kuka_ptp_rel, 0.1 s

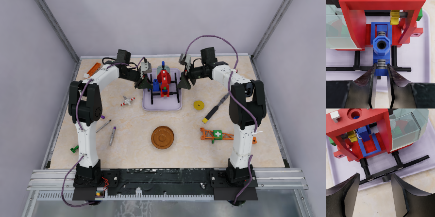R joints 11 121 93 -24 -52 -41, 467 -87 111, 21 85 -49, 96 -28 -8, 54. L joints -13 129 103 -38 55 59, 464 72 89, 6 -86 -50, -100 -7 0, 16. Camera -114 -18 855, 49 2 -87, 0 -100 -2

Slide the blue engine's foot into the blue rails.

R: PTP_REL {A1 -0.62, A2 4.39, A3 8.08, A4 -8.62, A5 -1.06, A6 -7.35}
R: GRIP(54.4)
L: GRIP(0.0)
